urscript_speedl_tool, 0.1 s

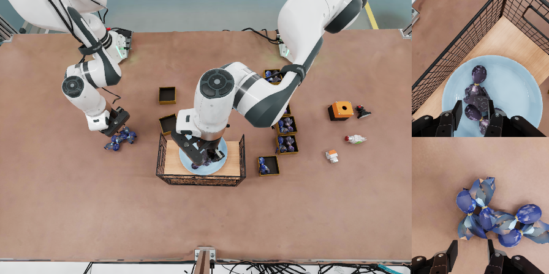R -428 893 386, 0 100 1, -57 1 -82, 44. L -16 695 198, -10 99 -12, -66 3 75, 40. Camera 934, -2 94 35, 100 2 0

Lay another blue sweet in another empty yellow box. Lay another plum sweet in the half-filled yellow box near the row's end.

speedl(in_tool([0.000, -0.003, 0.048, 0.00, 0.00, 0.00]), a=5) # right
rq_move(130) # right
speedl(in_tool([0.000, 0.000, 0.000, 0.00, 0.00, 0.00]), a=5) # left
rq_move(140) # left
